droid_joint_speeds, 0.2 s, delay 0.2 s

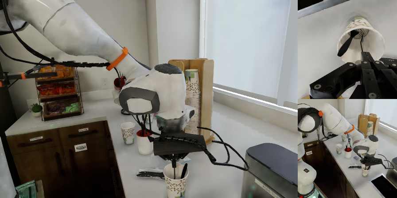R joints 11 6 -35 -134 27 143 -99, 498 -186 144, 16 14 -98, -81 59 -5, 2. Camera 154 -568 527, 54 80 -28, 82 -57 -6

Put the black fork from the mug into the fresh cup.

[0.00, 0.02, 0.00, 0.01, 0.01, 0.03, -0.01, 0.75]
